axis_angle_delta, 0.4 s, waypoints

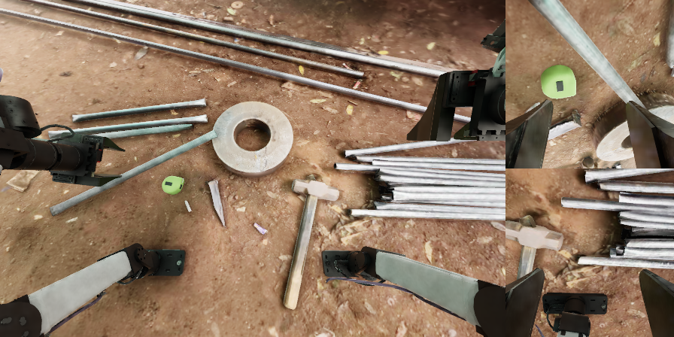R 270 -353 315, 48 0 -88, 1 -100 1, 87. L 266 381 160, 30 5 -95, 95 -12 29, 67. Camera 92 0 611, 33 1 -94, 1 -100 0

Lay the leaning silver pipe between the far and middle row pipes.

left position: 1.0 1.6 -6.2; rotation: -0.27 -0.05 0.96 33.9; gripper: 6.3
